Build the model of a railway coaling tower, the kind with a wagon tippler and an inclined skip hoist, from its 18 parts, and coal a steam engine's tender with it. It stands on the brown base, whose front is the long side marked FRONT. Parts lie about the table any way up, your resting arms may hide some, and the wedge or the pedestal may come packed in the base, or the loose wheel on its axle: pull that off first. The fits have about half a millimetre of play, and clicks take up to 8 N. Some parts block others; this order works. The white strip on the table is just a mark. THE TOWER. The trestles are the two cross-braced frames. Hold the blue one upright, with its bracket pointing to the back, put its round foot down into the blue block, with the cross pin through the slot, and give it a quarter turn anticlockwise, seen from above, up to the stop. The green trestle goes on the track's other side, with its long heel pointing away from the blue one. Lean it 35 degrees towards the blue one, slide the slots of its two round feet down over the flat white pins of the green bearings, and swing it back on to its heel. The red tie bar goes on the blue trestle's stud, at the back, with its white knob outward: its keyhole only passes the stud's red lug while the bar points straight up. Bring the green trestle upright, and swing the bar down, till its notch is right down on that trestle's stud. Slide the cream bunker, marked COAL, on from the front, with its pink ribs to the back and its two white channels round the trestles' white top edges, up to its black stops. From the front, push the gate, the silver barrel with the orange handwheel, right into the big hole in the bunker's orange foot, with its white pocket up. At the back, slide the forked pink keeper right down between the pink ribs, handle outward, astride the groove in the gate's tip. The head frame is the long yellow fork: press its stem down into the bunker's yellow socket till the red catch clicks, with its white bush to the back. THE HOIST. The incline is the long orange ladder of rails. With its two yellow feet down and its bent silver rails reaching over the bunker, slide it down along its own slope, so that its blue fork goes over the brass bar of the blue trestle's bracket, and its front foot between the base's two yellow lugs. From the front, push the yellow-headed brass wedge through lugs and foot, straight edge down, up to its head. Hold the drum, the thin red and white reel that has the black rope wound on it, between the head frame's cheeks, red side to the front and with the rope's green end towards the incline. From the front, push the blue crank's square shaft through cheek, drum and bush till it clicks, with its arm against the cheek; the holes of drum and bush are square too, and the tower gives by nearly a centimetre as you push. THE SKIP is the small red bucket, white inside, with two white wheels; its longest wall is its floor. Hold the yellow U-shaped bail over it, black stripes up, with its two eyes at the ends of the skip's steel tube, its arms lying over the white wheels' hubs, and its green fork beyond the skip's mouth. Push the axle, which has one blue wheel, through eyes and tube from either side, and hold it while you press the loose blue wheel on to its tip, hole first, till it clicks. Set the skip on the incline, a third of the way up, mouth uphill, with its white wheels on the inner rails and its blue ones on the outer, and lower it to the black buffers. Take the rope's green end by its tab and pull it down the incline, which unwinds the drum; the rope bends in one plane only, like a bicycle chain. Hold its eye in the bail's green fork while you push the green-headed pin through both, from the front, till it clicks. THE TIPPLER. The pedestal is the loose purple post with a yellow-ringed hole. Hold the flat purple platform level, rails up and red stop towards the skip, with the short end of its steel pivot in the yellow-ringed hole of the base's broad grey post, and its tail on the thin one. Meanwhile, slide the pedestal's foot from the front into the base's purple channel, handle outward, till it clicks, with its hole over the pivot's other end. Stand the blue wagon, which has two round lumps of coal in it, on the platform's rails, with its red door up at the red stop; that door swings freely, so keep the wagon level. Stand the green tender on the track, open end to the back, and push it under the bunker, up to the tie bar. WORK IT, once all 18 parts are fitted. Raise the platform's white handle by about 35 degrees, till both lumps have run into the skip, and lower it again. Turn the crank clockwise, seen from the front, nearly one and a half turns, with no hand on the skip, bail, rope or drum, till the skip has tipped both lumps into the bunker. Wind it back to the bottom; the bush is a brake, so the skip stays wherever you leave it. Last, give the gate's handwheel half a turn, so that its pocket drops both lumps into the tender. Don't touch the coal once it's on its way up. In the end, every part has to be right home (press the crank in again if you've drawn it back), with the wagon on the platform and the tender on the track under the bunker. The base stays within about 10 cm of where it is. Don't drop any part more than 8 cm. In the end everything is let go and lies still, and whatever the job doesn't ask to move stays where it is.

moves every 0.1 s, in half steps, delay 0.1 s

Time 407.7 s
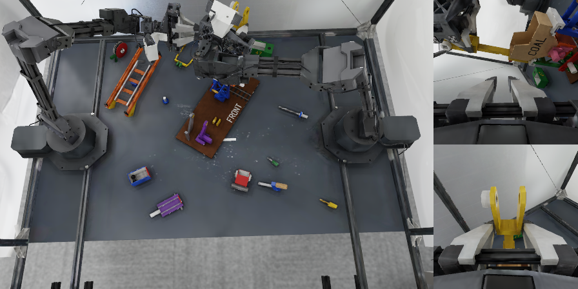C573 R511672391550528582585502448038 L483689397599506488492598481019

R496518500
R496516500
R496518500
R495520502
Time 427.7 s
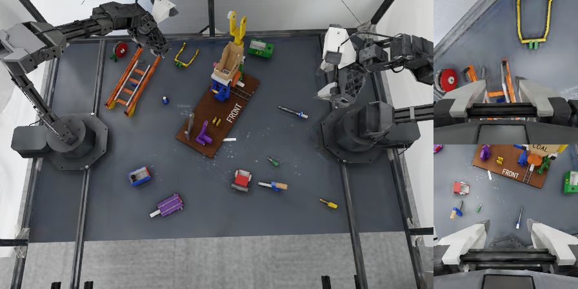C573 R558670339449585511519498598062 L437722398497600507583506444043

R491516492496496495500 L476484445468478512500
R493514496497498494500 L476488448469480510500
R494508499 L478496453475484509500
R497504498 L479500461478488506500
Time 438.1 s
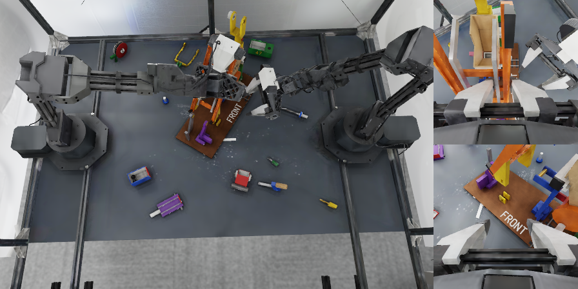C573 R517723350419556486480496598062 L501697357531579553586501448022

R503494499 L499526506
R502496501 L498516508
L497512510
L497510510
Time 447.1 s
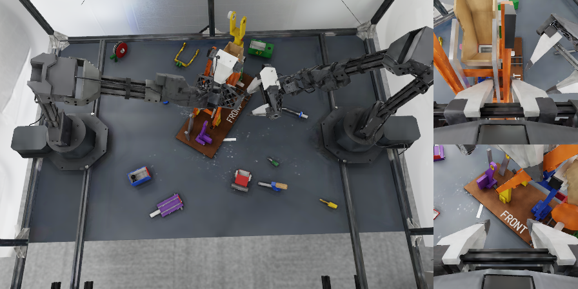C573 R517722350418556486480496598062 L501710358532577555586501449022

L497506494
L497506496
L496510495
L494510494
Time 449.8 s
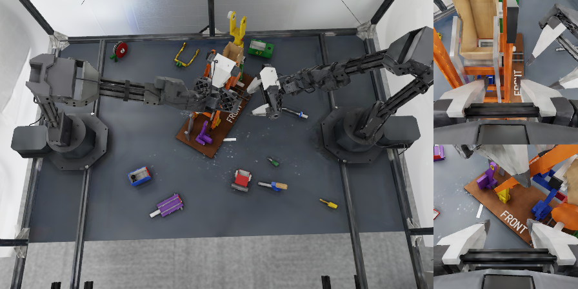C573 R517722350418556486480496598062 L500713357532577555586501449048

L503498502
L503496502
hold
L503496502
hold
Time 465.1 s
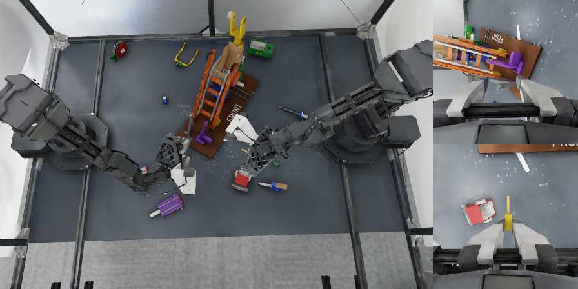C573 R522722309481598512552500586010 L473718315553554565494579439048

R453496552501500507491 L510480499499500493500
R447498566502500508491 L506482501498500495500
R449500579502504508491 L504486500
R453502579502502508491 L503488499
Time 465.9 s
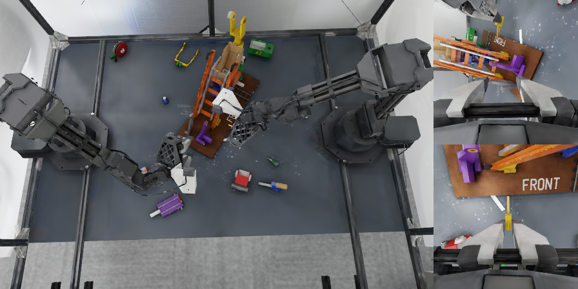C573 R512729331479597514554499584010 L474716315555553565496579438048

R480530519
R488524516
R486518513
R486516508
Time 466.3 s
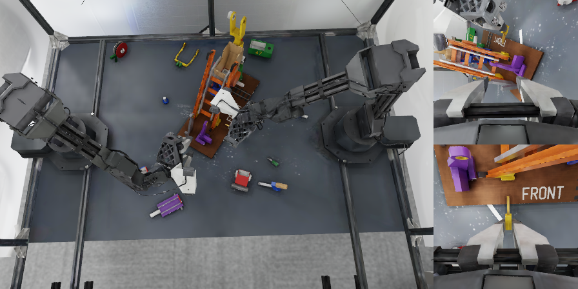C573 R510734333478596514553500585010 L474716315555553565496579438048

R484512507
R484510507
R484510507
R483508509
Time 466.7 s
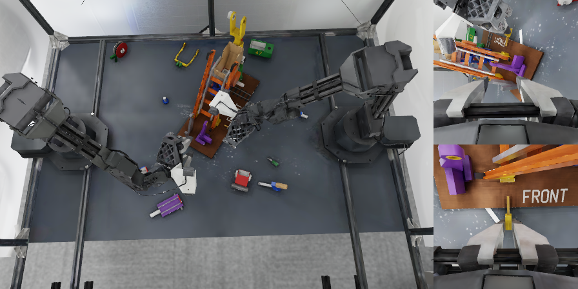C573 R510738334478597514552499585010 L474716315555553565496579438048

R482506508
R485500506
R485496506
R485490503
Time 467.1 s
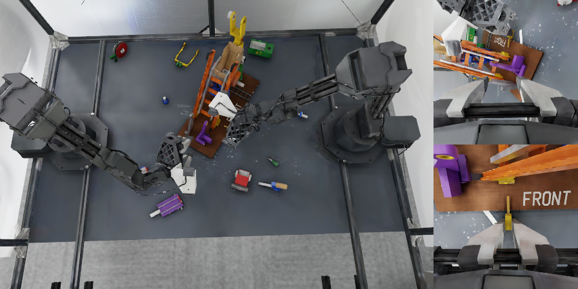C573 R509740334478597514552499585009 L474716315555553565496579438048

R485490503
R486490504
R486490504
R486490504
R489492503
R493494501
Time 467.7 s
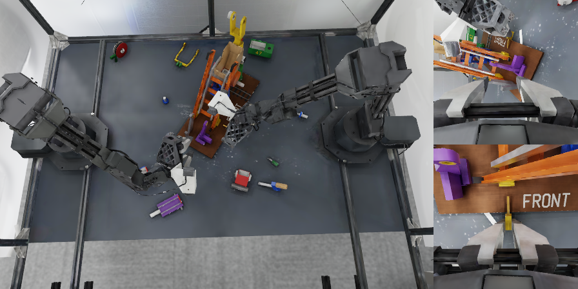C573 R508739335477596514553500585010 L474716315555553565496579438048

R497496501
R497496501
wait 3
R494496503
R490496506501500503491
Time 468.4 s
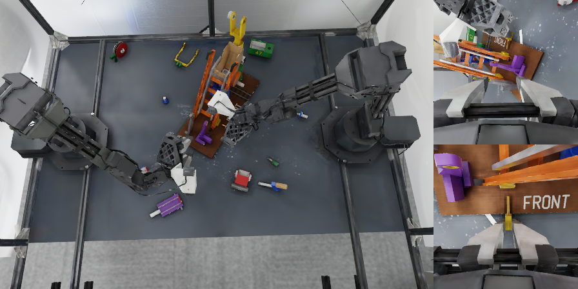C573 R507739335476596514553500585009 L474716315555553565496579438048

R488498509
R494502506
R498502503
R502506501
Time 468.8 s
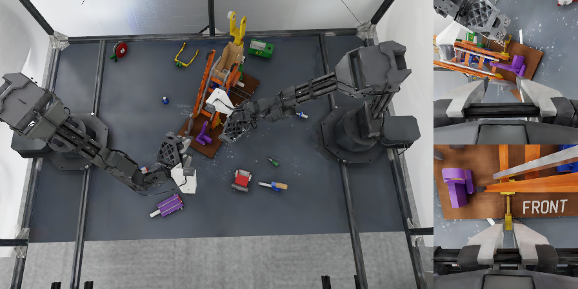C573 R506738336475596515553501584010 L474716315555553565496579438048

R502506501
R501506498
R503508499
R502504501
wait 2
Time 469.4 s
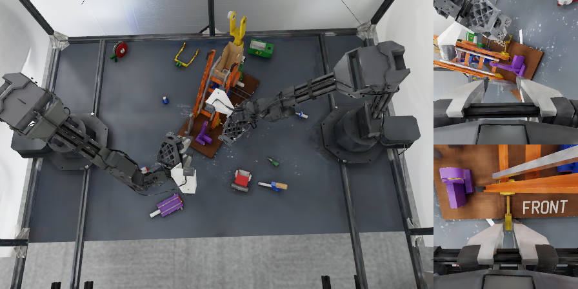C573 R506738336475596515553501585010 L474716315555553565496579438048

hold
R500502500
R498502503501498498491
hold
hold
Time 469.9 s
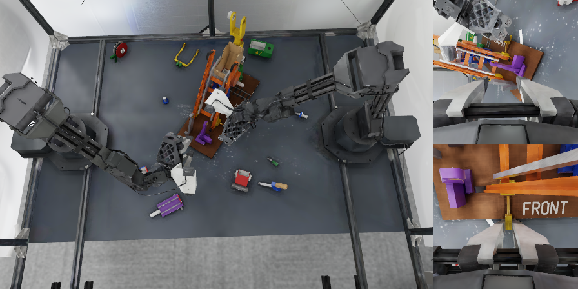C573 R505739337476596515552500585010 L474716315555553565496579438048

hold
hold
hold
R499498497
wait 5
R497498501
R497500501498500499491
R495500502
R496502503
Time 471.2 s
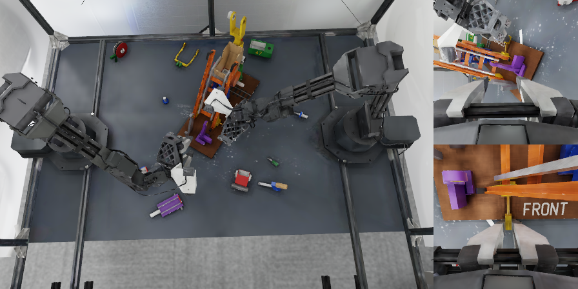C573 R505738336476596514552500585009 L474716315555553565496579438048

R498504503
R497502505
R494502506
R493502505
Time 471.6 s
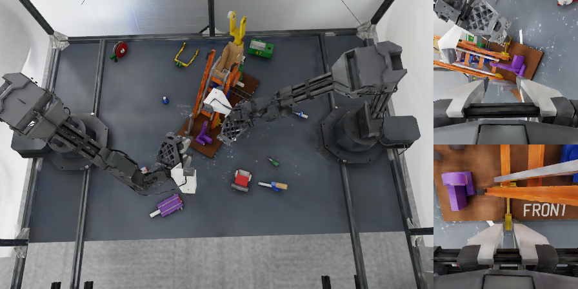C573 R505738337477596514552500585010 L474716315555553565496579438048

R490500506
R493502505
R493502505
R494502503
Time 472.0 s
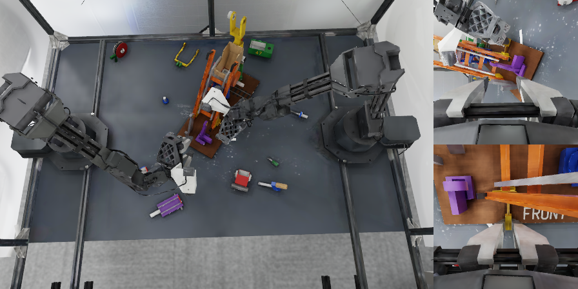C573 R503738338476596514552500585010 L474716315555553565496579438048

R498502503
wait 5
R496500503
R495500504
R494500503
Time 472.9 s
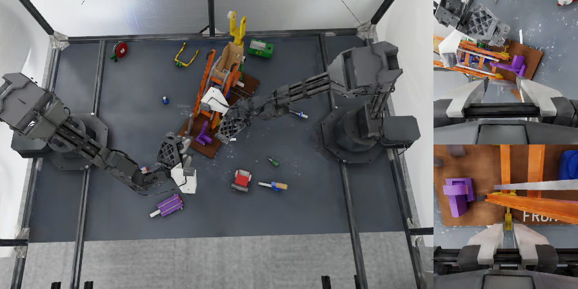C573 R503739338476596514552500585010 L474716315555553565496579438048

R494500503
R495502504
R495502504
R494500506
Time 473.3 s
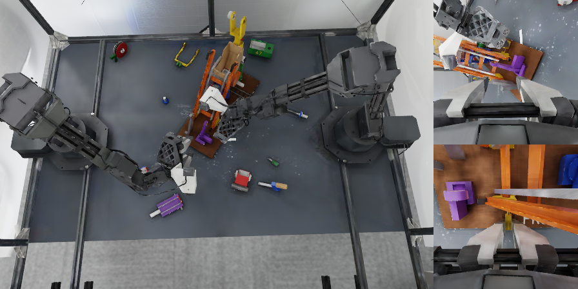C573 R502739339476596514552500585010 L474716315555553565496579438048

R494500506497500501491
R492500507
R488500509
R489500508
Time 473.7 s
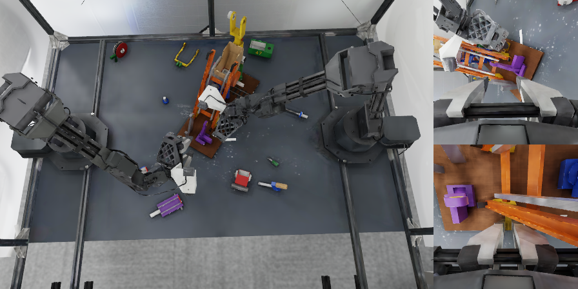C573 R500739340476596513552501586010 L474716315555553565496579438048

R492500507
R494500506
R495502504
R495500504
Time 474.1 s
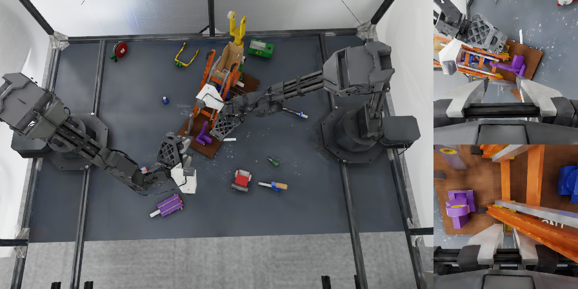C573 R499739340476596513552501586010 L474716315555553565496579438048

R494500506
R500500500
hold
hold
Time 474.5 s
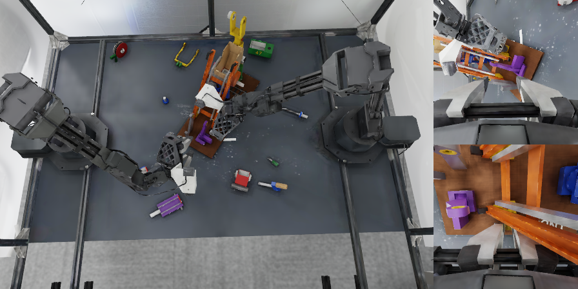C573 R499739340477596513552501586010 L474716315555553565496579438048

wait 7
R499502502500500500527
R499500502500500500527
R499500502500500500520
hold
hold
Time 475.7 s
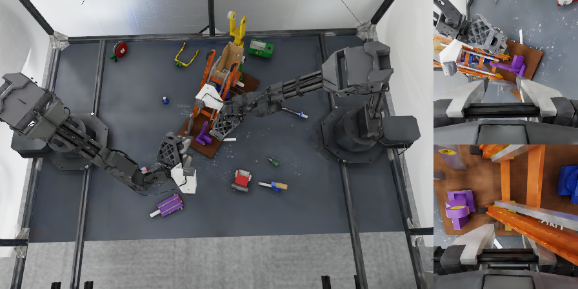C573 R499739340477596513552501586035 L474716315555553565496579438048

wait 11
R506480497
R509460496
R519438483501498503500
R527424469501494507500
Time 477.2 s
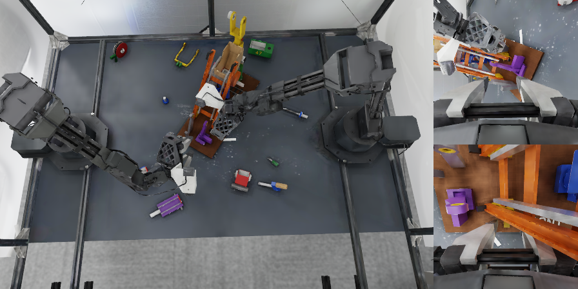C573 R500735341478597513552500585035 L474716315555553565496579438048

R534426459501492507500
R549414457501486507500 L500472500500500500491
R562402459502484508500 L501446503501498498491
R562404475502486508500 L508444530494494494494
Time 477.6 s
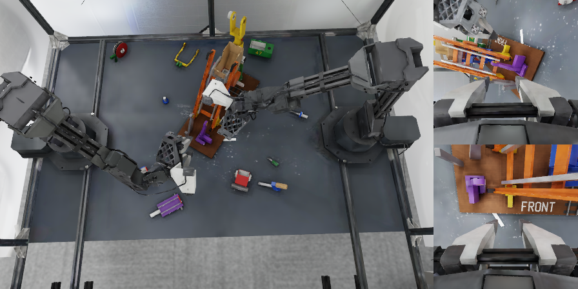C573 R507720335472595512547502589035 L474712315555553565496579439040

R555418487503486506500 L514462556489490491500
R553428495502488505500 L519474577486486492500
R537452495501492503500 L511488559491490495500
R539454496501492503500 L507494557491492495500
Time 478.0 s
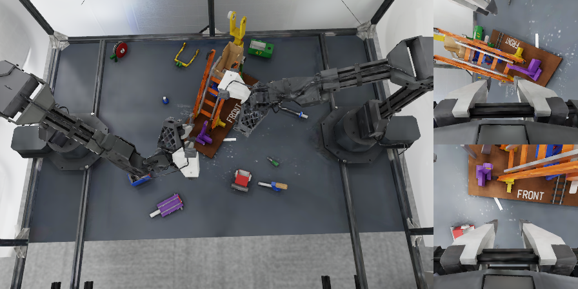C573 R514705334467594512540503592035 L476706326553555565504575434039

R548452500501490503500 L505500565490492494500
R555440501502490505500 L502502582489490491500
R540460502501494503500 L500502566492490493500
R543464501501492503500 L494502563491490495500
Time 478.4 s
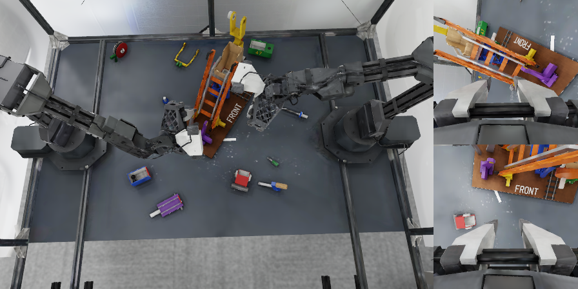C573 R521695334463592511534503594035 L478705337552556564511571430039

R554462502501490503500 L491504566490492494500
R562450505501490503500 L490502579489490491500
R544468504500494500500 L490502563492490493500
R547472501502492501500 L486504558492490493500
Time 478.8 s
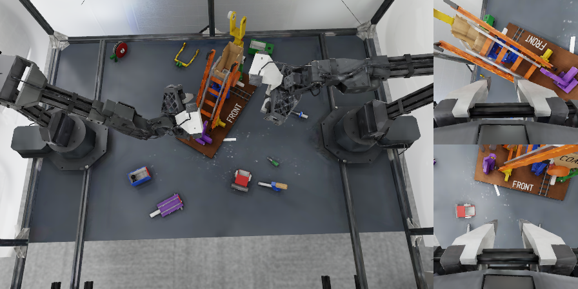C573 R529687335460591509528503596035 L477704349551557564518566427039

R556468499501490503500 L483504564491492492500
R566462500503488504500 L477504579489488491500
R548478500502492501500 L479506562491490495500
R549482498501490503500 L476506555491490495500
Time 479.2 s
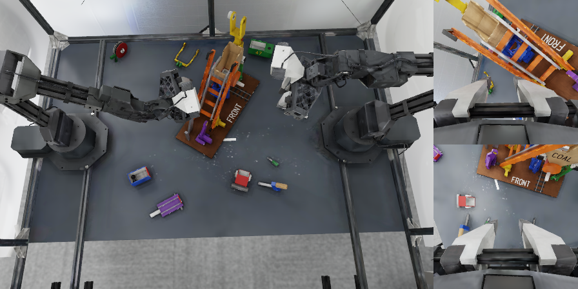C573 R539679335455589508521502598035 L474704361551557564526561425039

R559482496502486501500 L472506558491492492500
R571476496503486504500 L466504573490490490500
R549486495502490501500 L472506558492490493500
R540494495500492500500 L466506552491490495500
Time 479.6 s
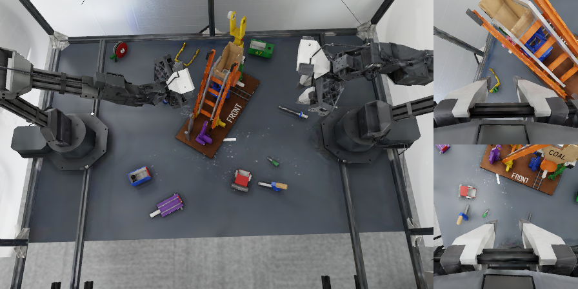C573 R549672334450587506513501599035 L469703372550558564533556424039

R538500494501492498500 L462506552491490492500
R542498494501492498500 L454506566489488491500
R528504495500494496500 L463508550491490495500
R511510497500496496500 L458508546492490493500
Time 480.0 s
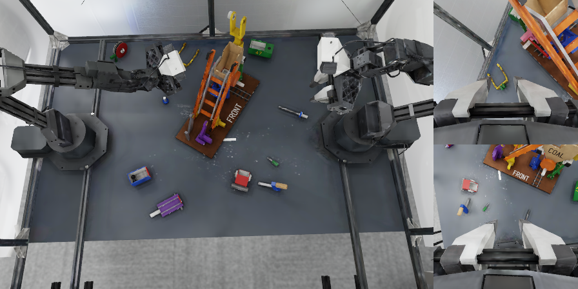C573 R556669333448585504508500600035 L463703381549558565541551424039

R501516498 L454508545491492492500
R497516498498500495500 L443508557490488490500
R496516500498500495500 L453510543492490493500
R496516500499500493500 L453510535491490495500
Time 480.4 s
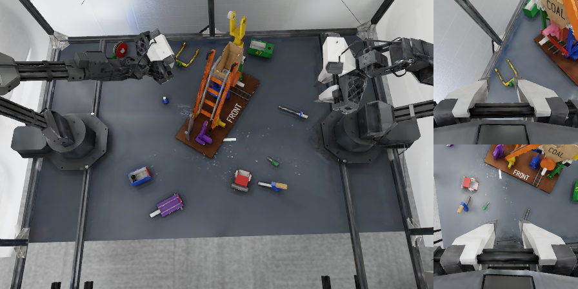C573 R557669333448585504507499600035 L455702390549557566548545425039

R494516499499500493500 L446510534491492492500
R494514499 L433510545488488489500
R497510498 L446512534490490494500
R498504499 L446512527490490494500
